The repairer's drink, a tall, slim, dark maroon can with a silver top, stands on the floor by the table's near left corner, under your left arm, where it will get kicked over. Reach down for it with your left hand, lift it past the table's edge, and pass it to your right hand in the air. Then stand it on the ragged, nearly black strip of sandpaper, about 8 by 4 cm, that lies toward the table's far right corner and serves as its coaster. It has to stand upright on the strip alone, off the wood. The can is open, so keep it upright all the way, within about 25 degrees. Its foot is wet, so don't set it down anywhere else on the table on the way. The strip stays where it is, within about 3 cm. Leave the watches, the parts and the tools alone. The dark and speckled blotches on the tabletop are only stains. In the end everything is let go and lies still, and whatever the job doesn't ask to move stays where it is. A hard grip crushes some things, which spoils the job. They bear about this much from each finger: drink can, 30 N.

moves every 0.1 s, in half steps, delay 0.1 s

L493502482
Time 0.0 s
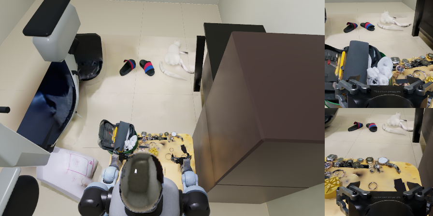C556 R540853385488560579599503513104e551797235 L442848390518557580598498480104e419797239

L484504467
L470510438500498500500e448452447
L460512419e435434434
L452522393498498502500
L446522382498494502500
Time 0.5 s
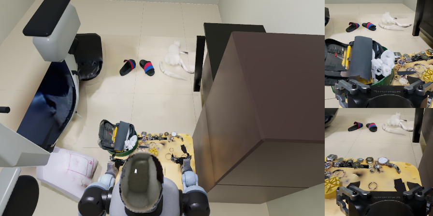C556 R540853385488560579599503513104e551797235 L436849378517556581598498481104e412788229

L441524374496494502500e468394416
L443522374496494500500e463390428
L441522376498494502500
L441526374498494502500
L439534374496494502500
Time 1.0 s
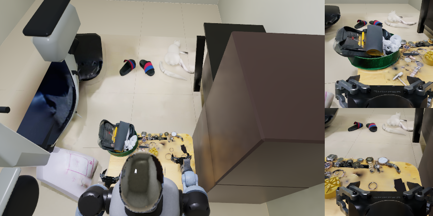C556 R540853385488560579599503513104e551797235 L423852349513555583599499486104e407764210

L439538374496492502500e486416469
L441548378496492500500e483436481
L447560377496494500500
L448574385496494500500
L446584391496492502500
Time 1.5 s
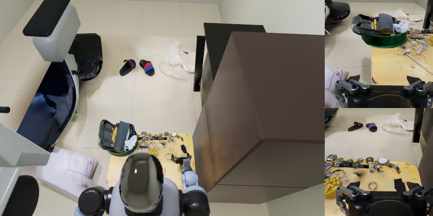C556 R540853385488560579599503513104e551797235 L409862321508555583600499491104e406749204

L451596405496494502500e495530512
L460606415498494500500e493550521
L467616428
L471624436496496500500
L477614454
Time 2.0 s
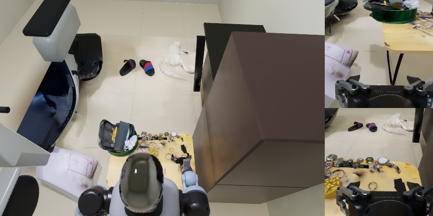C556 R540853385488560579599503513104e551797235 L399886300504555583600500495104e406759208

L484602465
L488574479
L493554484
L497528492
L500512498e512512505
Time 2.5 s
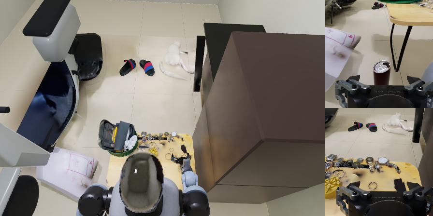C556 R540853385488560579599503513104e551797235 L395904293503556583600500496104e409774216

Le512506499
hold
hold
hold
hold
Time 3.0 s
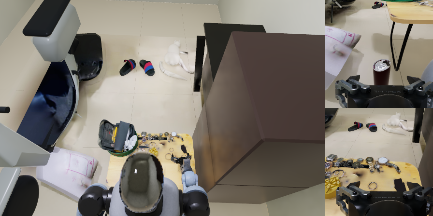C556 R540853385488560579599503513104e551797235 L396905293503556583600500497104e410777218

hold
L500518522
L499538544
L503552570
L505564576
L505556566502500498493
L504544552502500500493
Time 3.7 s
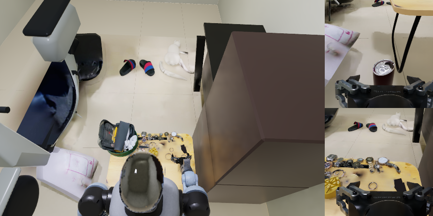C556 R540853385488560579599503513104e551797235 L395916306503556583600500496103e411786226

L502530530500500500486
L503520520500500500486
L503510510500500500486
L504504504500500500486
L504502500500500498486
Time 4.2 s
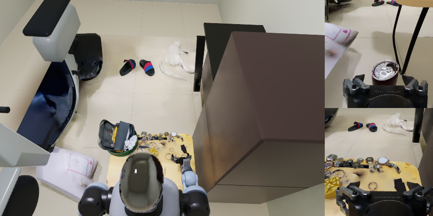C556 R540853385488560579599503513104e551797235 L395921313503555583600500497083e411792234

L504502500500500498486
L502500500500500500486
L502500500500500500486
L502500500500500500486
L502500498500500500486
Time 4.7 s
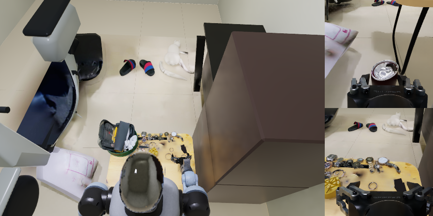C556 R540853385488560579599503513104e551797235 L396921313503555583600500497060e411793234

L502500498500500500486
L502500498500500500486
L500500500500500500493
L500500500500500500493
L500500500500500500493
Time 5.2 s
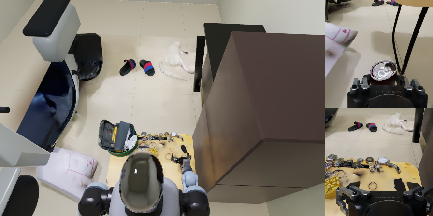C556 R540853385488560579599503513104e551797235 L396921313503555583600500497054e411792234

L500488500
L500476500
Re540494503 L498450500
Re554492504 L494430504
L492404507
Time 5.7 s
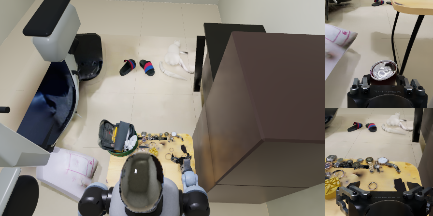C556 R540853385488560579599503512104e555797235 L397916312503556583600499497054e410787228

L496388506
Re545492507 L496376506
Re555490508 L497370508
L497368508
L497368508
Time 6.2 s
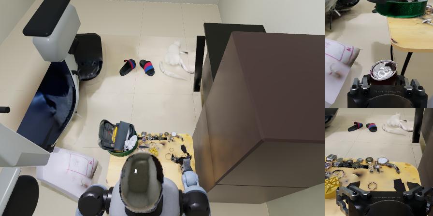C556 R540852385488560579599502513104e562795236 L396889312503556583600499497054e406765212

L496368506
Re543490509 L497368508
Re547490509 L501370508500504500490
L503370510500506500490
L511372517502512502490
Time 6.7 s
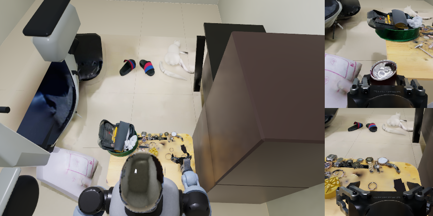C556 R540852385488560579599502513104e567794237 L396858313504556583600499496054e403740203

L522376523502516502490
Re526492506 L541384535502518500490
Re529492508 L555392544500520500490
L572412559502522500490
L583430568502522500490
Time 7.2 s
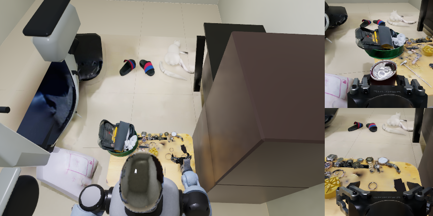C556 R540853385488560579599502513104e569793237 L405831319515557581598499483054e399719203

L594454576502524500490
L600466581502526500490e465556514
Re523494506 L602480583504526500490e456586523
Re525494508 L604486585506526498490
L604492583504526498490
